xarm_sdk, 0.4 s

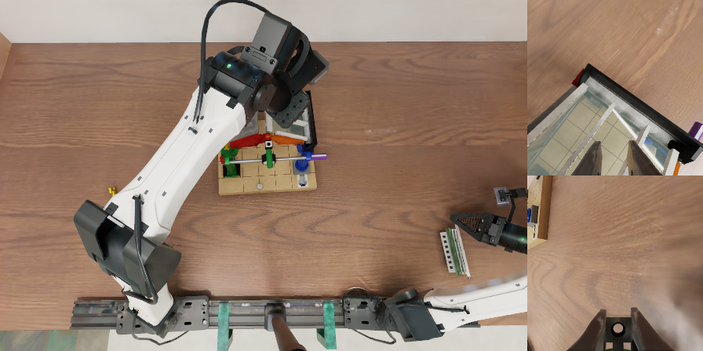R 210 -435 43, 46 72 -52, 8 -61 -79, 14. L 406 -33 244, 37 -44 -82, -76 -65 0, 17. Camera 62 32 784, 33 -1 -94, 0 -100 0
right.set_servo_cartesian([210.4, -435.5, 43.3, -123.4, -19.8, -20.2])
right.set_gripper_position(129)
left.set_servo_cartesian([406.2, -33.0, 243.6, 179.8, -35.1, -49.5])
left.set_gripper_position(154)

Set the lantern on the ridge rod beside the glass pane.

right.set_servo_cartesian([207.6, -412.7, 86.1, -133.0, -25.5, -18.6])
right.set_gripper_position(0)
left.set_servo_cartesian([390.6, -21.4, 270.2, 166.1, -35.1, -32.6])
left.set_gripper_position(415)
